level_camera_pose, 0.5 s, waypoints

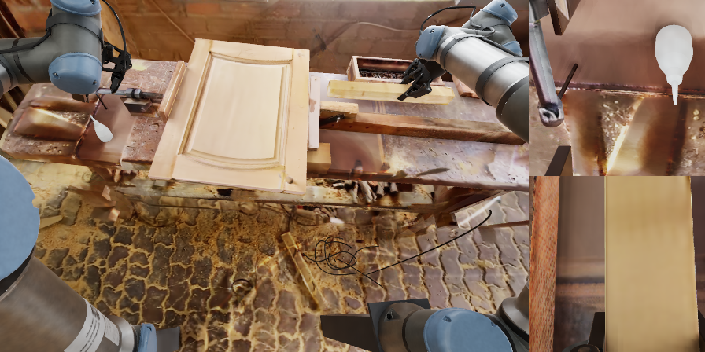R 499 664 680, -38 93 1, 4 0 100, 43. L -456 558 551, -43 89 16, -10 13 -99, 74. Camera 761, 4 89 46, 100 -4 0
R625666420462593501504500600043 L386640388457589516490513401074

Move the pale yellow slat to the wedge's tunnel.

R621681421462593501504500600002 L391639403484599504491502400074
